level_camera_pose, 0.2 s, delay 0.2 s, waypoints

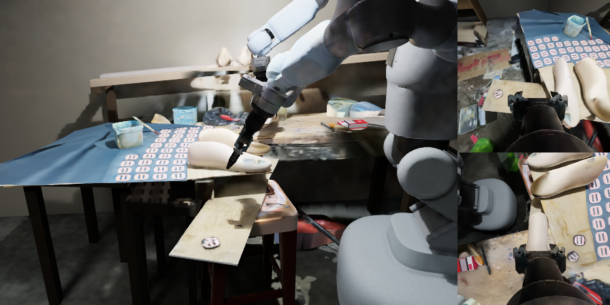R 153 393 1420, 11 99 -12, -98 13 16, 80. L 5 392 953, -47 88 11, 18 -2 98, 95. Camera 463, 0 36 93, 100 0 0
R538598605511599488402513516080 L501598488453588511518498598095

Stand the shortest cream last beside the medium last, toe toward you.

R528596598501598481422512561039 L496607459453588510518498598096
